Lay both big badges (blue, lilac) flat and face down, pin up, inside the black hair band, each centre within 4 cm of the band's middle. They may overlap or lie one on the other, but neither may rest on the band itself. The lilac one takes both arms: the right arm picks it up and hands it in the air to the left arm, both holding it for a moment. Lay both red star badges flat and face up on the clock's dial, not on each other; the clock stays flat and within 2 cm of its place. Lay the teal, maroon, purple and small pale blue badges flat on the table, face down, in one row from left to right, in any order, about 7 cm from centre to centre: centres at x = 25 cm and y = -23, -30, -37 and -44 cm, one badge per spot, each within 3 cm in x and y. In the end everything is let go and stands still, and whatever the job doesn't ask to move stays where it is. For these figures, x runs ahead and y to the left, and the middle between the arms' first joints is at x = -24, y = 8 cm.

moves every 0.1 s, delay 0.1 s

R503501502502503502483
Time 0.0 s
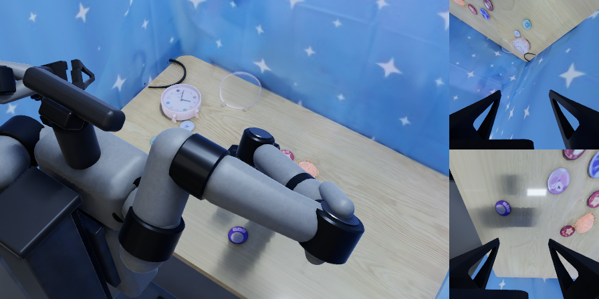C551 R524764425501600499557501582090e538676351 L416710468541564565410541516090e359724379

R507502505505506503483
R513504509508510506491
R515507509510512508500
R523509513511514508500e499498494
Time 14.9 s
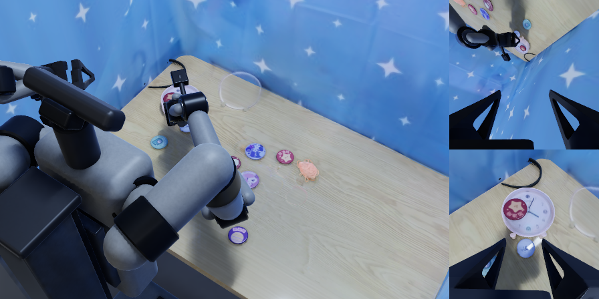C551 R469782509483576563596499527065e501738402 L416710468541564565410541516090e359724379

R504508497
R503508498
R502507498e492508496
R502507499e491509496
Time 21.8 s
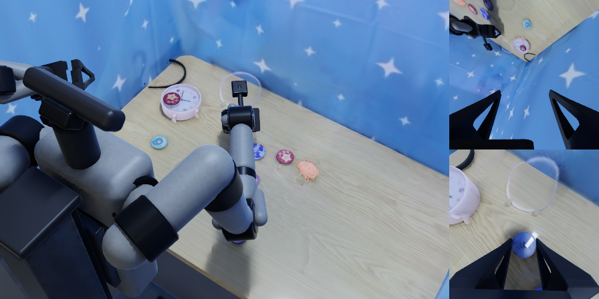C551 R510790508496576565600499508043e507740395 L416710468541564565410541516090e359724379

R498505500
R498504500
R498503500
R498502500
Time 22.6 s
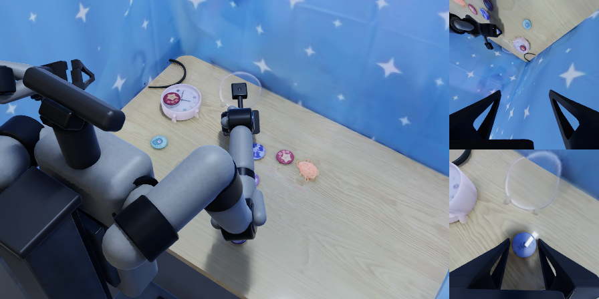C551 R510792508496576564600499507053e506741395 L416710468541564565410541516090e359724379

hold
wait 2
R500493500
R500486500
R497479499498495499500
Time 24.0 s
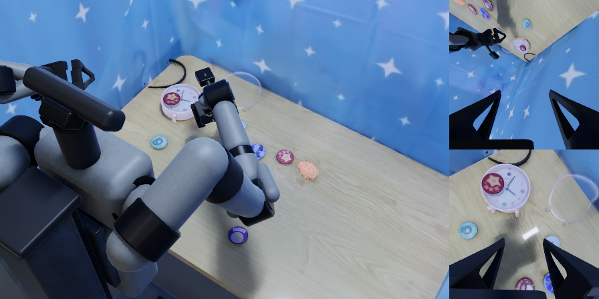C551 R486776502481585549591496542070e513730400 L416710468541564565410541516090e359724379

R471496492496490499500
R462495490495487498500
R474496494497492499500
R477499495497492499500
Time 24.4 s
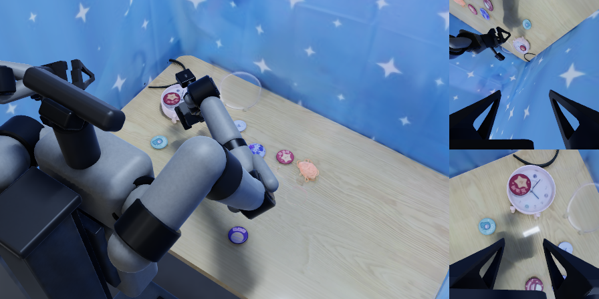C551 R475775499477588542584496554070e513727403 L416710468541564565410541516090e359724379

R471504491495489499500e499486512
R464504489494487498500
R475499495497492499500
R479503497498494500500
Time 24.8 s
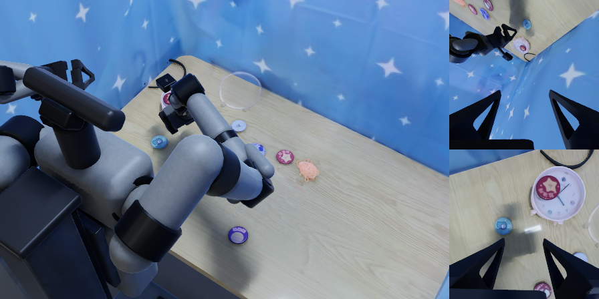C551 R464776496474590534576498564070e511723407 L416710468541564565410541516090e359724379

R479511493497494499500
R479514492497493499500
R481508496499494500500
R488506498499496499500
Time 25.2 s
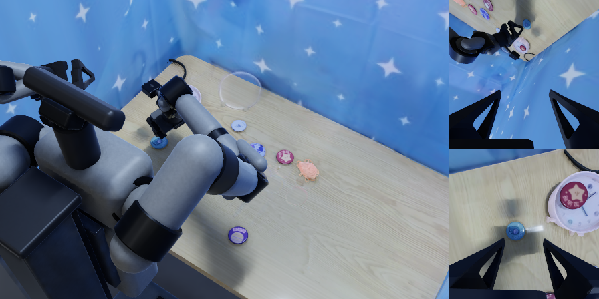C551 R457781493472592529571500570070e509723410 L416710468541564565410541516090e359724379

R492504498e498493506
R494504499
R498505501
R499506501
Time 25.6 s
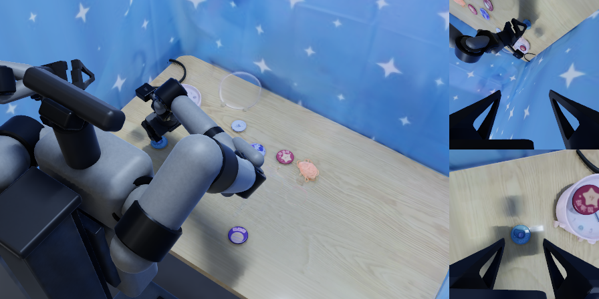C551 R454783492472592527570500571070e508722411 L416710468541564565410541516090e359724379

R498506500
R498506499
R498507499
R499507499
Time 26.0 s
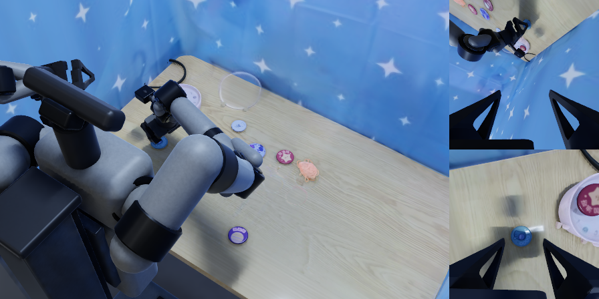C551 R453785492472592527570501571070e507722411 L416710468541564565410541516090e359724379

R499505500
R499503500
hold
hold
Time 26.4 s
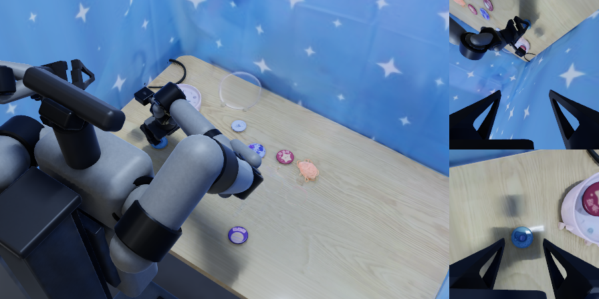C551 R453786492471592527570501572070e506723411 L416710468541564565410541516090e359724379

hold
R501502500
hold
hold
hold
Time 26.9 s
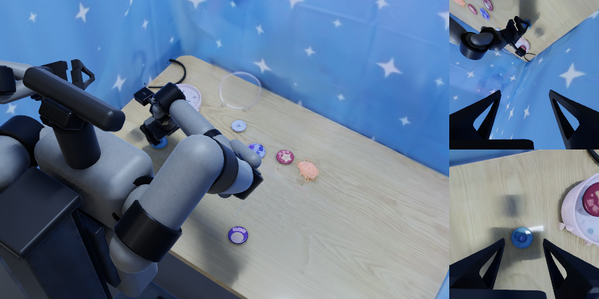C551 R453786492472592527570500571070e506723411 L416710468541564565410541516090e359724379

hold
R499507499
R498513498
R497514497
R497511498
R498506501
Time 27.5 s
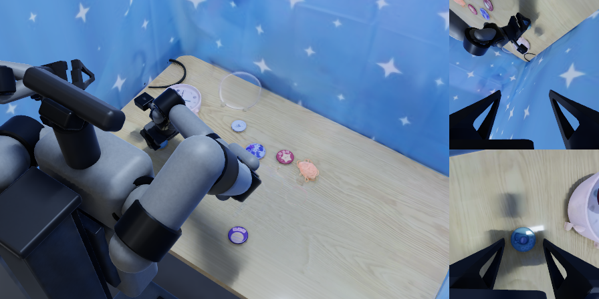C551 R452791491472592527570500571070e505724411 L416710468541564565410541516090e359724379

R499504500
R500502500
R499502500
R500503500
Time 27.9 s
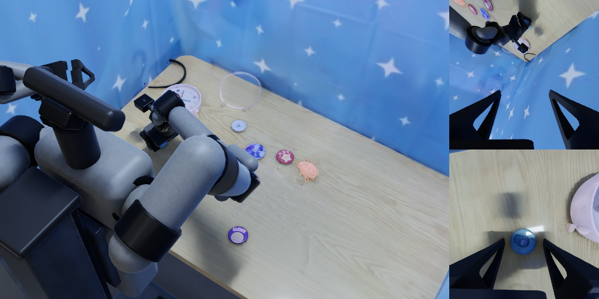C551 R452793492472592528570500571070e505725410 L416710468541564565410541516090e359724379

R499502499
R499501500
R499501500
R499501500500499500460
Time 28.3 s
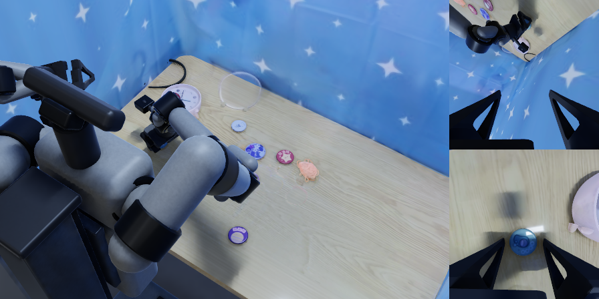C551 R452793492472592527570500571070e505725410 L416710468541564565410541516090e359724379

R499501500500499501460
R500500500500500500460
R502500500500500500460
R502500500499500500460
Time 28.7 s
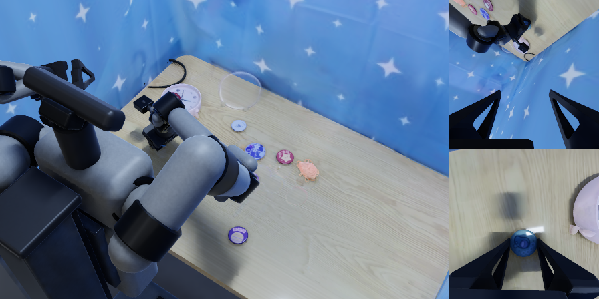C551 R452794492472592528569500572048e504725410 L416710468541564565410541516090e359724379

R501499500500500500460
R501494500
R501488500
R501485499503499505490
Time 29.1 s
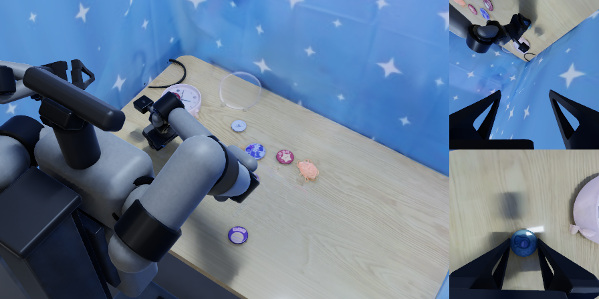C551 R451792491472592527569500572048e506725409 L416710468541564565410541516090e359724379

R502485500507497509490
R510484499510497512490
R515481496511497514490
R525475495513497514490
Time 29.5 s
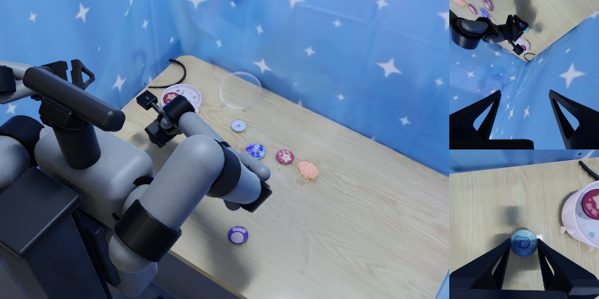C551 R454784492458582539566498575048e514725401 L416710468541564565410541516090e359724379

R532474492512498514490
R539475490512499513490
R542474489513500513490
R543475486514500512490
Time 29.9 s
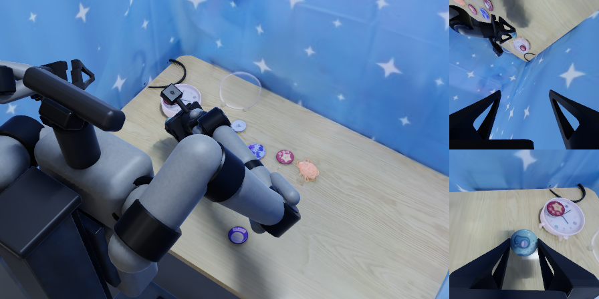C551 R467771491443563553565494576048e526723386 L416710468541564565410541516090e359724379

R544476486515501512490
R539481486513502510490
R533485487511502508490
R526487488509501507490
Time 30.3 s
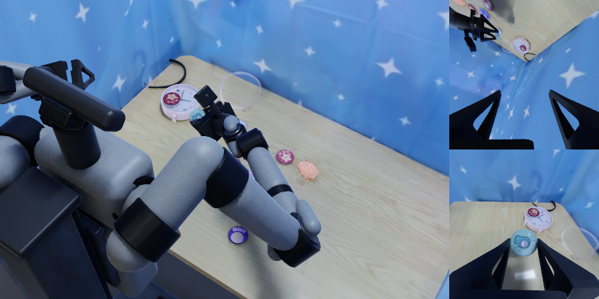C551 R484762487438542566568487572048e532722371 L416710468541564565410541516090e359724379

R527485489510501507490
R529484489511501507490
R528486489511502506490
R529488489511502505490
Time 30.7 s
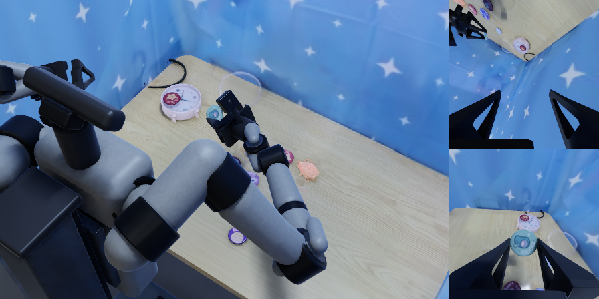C551 R495754484436525573570480568048e533721362 L416710468541564565410541516090e359724379

R531489488511502505490
R531490488511503504490
R530489488511503504490
R530489488512502504490
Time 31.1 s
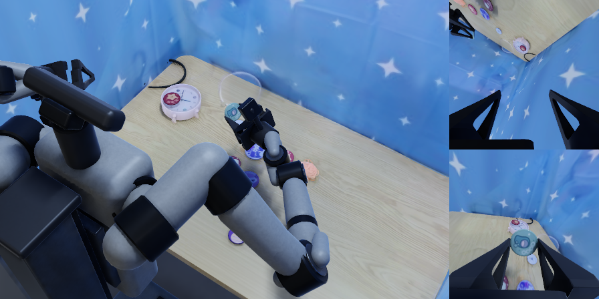C551 R507749480438509578574472562048e533722357 L416710468541564565410541516090e359724379

R531489488512502503490
R529490488512503503490
R526491489512503503490
R523493491510502502490
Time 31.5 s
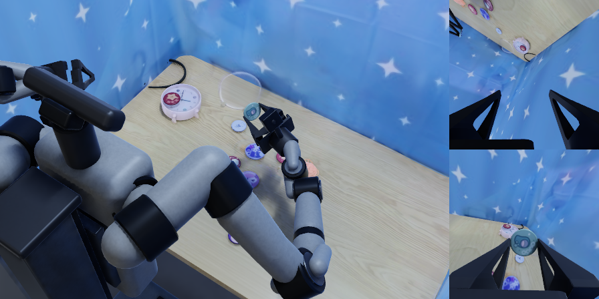C551 R519744476441494581576463553048e532724355 L416710468541564565410541516090e359724379

R513494494507501502490
R510493496508501501490
R511494496509502501490
R511496496509502501490
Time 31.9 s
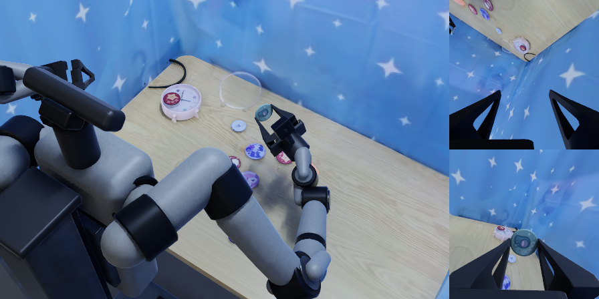C551 R525742474443484581578458547048e530727356 L416710468541564565410541516090e359724379

R507496496507501501490
R506496497506500501490
R505496498504500502490
R505497499505501501490
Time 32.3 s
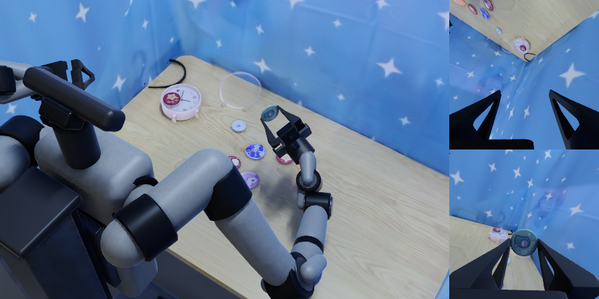C551 R527741473444478580578455543048e528731357 L416710468541564565410541516090e359724379

R505496498507501500490
R505497498507501500490
R504498498507501501490
R503498498505501501490
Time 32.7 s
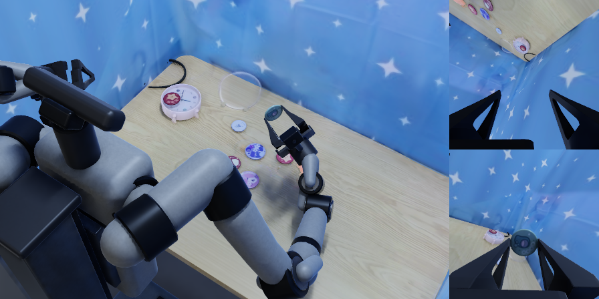C551 R529740472444471578578450537048e527733359 L416710468541564565410541516090e359724379

R502498499
R501498499
R501497500
R501497500
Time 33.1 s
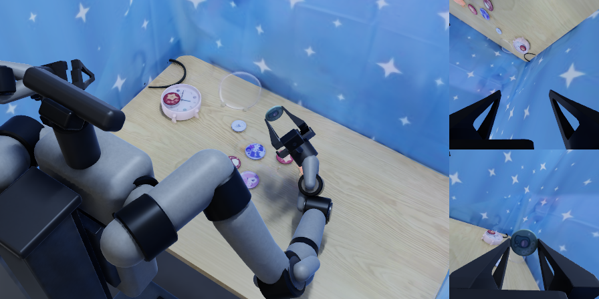C551 R529740472445470578579450536048e526734360 L416710468541564565410541516090e359724379

hold
hold
hold
hold
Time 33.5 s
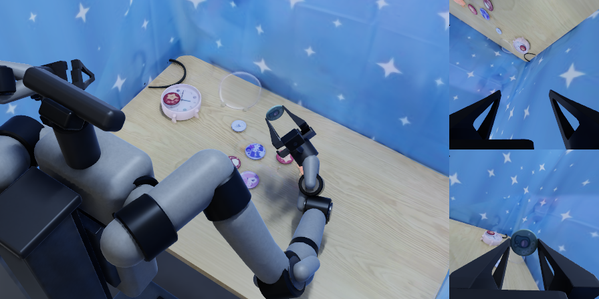C551 R530740472445469578579450536048e526734360 L416710468541564565410541516090e358722379

L495496501503500504500e495494500
L482485504509502513500e483476500
L471470506515506525500e470454502
L471461506518510534500e465437506
L483460502516514537500e469431510
